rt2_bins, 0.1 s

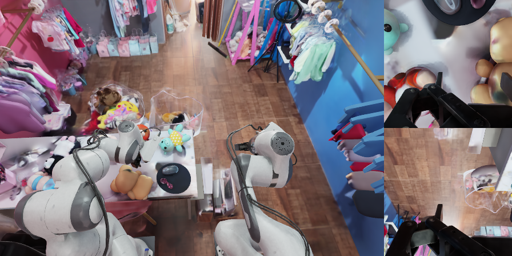R 345 -311 412, 48 0 -88, -1 100 0, 88. L 441 207 165, 5 -1 -100, -91 40 -5, 78. Camera -136 -31 1270, 57 -3 -82, -6 -100 0

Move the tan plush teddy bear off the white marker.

0 128 128 128 128 128 128 0 127 140 126 128 127 117 12
